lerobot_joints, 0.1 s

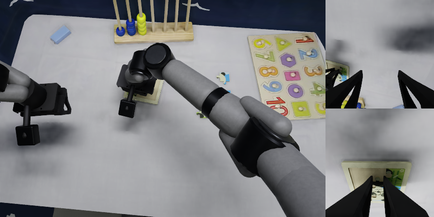R joints -44 -12 -53 -47 -63 -29 -73, 484 108 19, 5 -4 -100, 25 97 -3, 18. L joints -36 70 -34 -97 -63 -75 -33, 381 311 124, -1 -17 -98, 0 98 -17, 60. Camera 163 34 777, 33 1 -94, 1 -100 -1
{"right_j1.pos": -44.1, "right_j2.pos": -11.6, "right_j3.pos": -53.5, "right_j4.pos": -47.3, "right_j5.pos": -63.0, "right_j6.pos": -29.4, "right_j7.pos": -73.3, "right_grip.pos": 20, "left_j1.pos": -36.4, "left_j2.pos": 70.1, "left_j3.pos": -34.0, "left_j4.pos": -97.1, "left_j5.pos": -62.6, "left_j6.pos": -75.4, "left_j7.pos": -32.7, "left_grip.pos": 66}

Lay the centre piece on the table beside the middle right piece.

{"right_j1.pos": -43.8, "right_j2.pos": -12.5, "right_j3.pos": -52.7, "right_j4.pos": -45.6, "right_j5.pos": -64.3, "right_j6.pos": -30.2, "right_j7.pos": -72.5, "right_grip.pos": 20, "left_j1.pos": -36.4, "left_j2.pos": 70.1, "left_j3.pos": -34.0, "left_j4.pos": -97.1, "left_j5.pos": -62.6, "left_j6.pos": -75.4, "left_j7.pos": -32.7, "left_grip.pos": 66}
